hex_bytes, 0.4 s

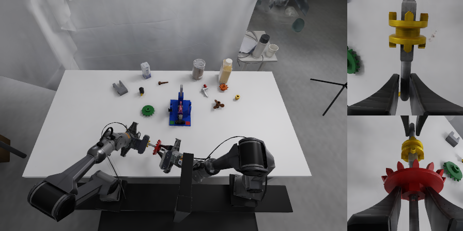R -45 836 326, -71 42 57, 35 -49 80, 27. L -169 828 375, 19 88 43, -35 47 -81, 10. Camera 927, 1 85 52, 100 -2 0

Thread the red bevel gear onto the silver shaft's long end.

83F7FE875800800800C327FC800800800800800FFF
